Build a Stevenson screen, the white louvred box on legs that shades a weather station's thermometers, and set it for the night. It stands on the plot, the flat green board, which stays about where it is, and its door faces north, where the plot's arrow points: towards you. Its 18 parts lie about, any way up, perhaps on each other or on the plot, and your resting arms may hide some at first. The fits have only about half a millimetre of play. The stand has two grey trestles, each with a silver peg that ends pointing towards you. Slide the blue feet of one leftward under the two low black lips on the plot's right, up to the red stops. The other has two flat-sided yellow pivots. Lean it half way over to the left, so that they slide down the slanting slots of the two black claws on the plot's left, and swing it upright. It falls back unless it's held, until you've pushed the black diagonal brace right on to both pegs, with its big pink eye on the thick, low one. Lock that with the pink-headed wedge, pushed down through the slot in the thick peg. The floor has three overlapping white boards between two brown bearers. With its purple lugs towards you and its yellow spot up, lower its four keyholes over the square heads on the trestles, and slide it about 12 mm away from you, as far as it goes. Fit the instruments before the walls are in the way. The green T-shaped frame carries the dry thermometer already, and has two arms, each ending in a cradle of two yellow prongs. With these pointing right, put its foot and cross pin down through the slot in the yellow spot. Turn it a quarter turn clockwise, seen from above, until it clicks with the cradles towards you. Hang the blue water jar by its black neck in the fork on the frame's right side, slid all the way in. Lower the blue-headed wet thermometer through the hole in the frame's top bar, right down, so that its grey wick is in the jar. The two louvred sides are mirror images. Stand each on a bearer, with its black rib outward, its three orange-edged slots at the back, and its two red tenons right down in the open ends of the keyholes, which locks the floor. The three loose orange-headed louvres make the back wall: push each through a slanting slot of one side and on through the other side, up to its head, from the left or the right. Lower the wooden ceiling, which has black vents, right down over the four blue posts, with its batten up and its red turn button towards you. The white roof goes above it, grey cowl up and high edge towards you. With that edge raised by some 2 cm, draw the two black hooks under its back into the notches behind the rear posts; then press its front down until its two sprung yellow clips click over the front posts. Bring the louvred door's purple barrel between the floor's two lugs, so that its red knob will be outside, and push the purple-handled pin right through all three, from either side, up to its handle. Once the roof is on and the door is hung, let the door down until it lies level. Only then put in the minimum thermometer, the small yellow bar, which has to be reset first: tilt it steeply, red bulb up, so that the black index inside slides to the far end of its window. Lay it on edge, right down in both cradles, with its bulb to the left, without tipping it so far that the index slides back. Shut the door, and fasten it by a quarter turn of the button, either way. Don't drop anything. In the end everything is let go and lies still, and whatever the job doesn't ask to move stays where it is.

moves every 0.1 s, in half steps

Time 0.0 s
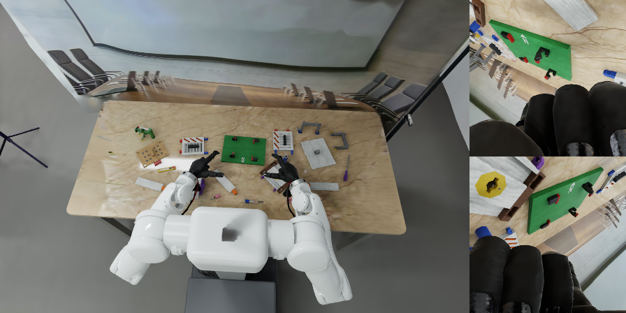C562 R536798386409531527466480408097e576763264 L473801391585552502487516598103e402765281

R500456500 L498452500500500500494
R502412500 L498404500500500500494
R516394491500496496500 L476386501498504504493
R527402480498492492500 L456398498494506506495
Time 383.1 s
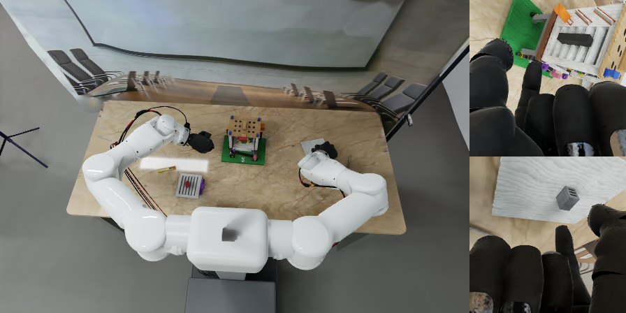C562 R597807418474569568404489475031e602716328 L461782417507585552596508473024e386710343

R512514495499498488500
R514512495499498488500
R514512497501498486500
R514512497501500486500
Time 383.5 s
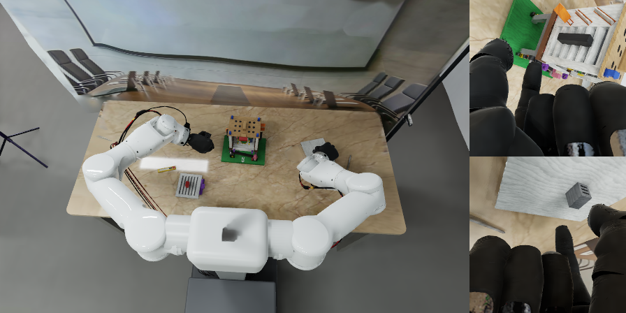C562 R600809418478570568404496474031e601717329 L461782417507585552596508473024e386710343

R508510496500500492500
R504506496
R502504498
R502504498
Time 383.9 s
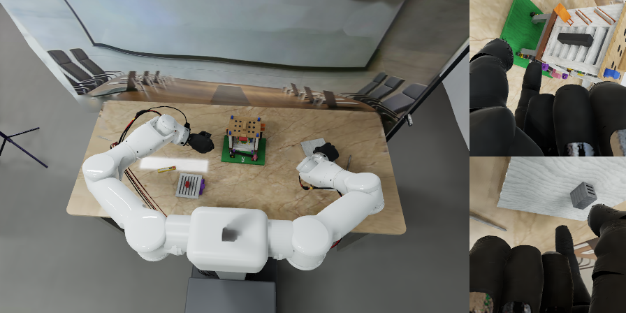C562 R601810418481571568404499474031e600718330 L461782417507585552596508473024e386710343

R500504498
R500502496
R500502496
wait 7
R497526510
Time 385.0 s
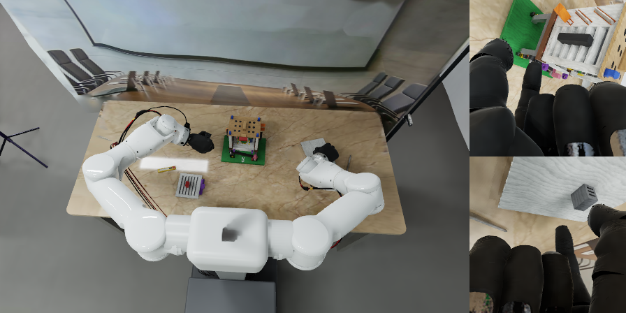C562 R601811418481571568404500474031e600719330 L461782417507585552596508473024e386710343

R493552518
R491552517
R497536512
R499516512
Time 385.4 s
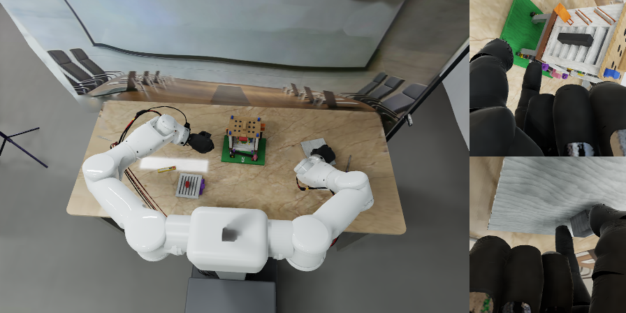C562 R600819421481571568404500473031e595724334 L461782417507585552596508473024e386710343

R495504512
R495500510500500502490
R495498510500500502490
R494500508500500502474
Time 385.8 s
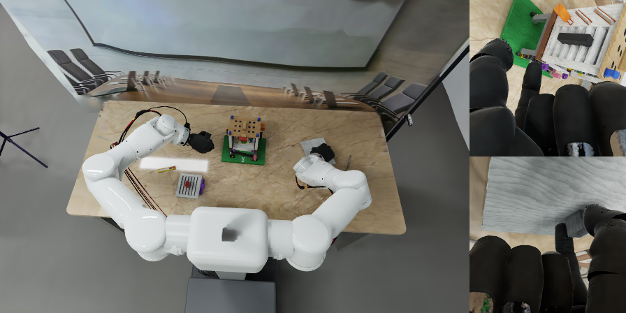C562 R599819423481570568404500473022e593725335 L461782417507585552596508473024e386710343

R498500504498502500479
R498502500498502500484
R498502500500500502484
R498502500500500502484
